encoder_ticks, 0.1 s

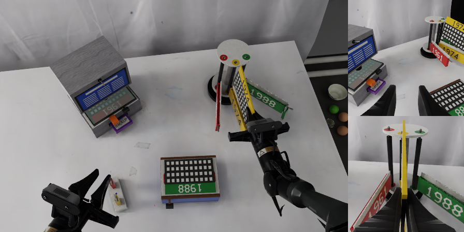R joints 15 89 -26 14 -46 -8, 393 -238 190, 98 6 -19, 6 -100 0, 4. L joints -29 35 -31 -1 18 1, 213 161 301, 82 -48 -29, -51 -86 -3, 24. Camera 3 7 944, 47 -3 -88, -11 -99 -2
2219,3056,1751,2208,1530,1958,4,1713,2449,1696,2034,2252,2062,24

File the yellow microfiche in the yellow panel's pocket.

2217,3059,1752,2202,1525,1962,0,1713,2449,1696,2034,2252,2062,25
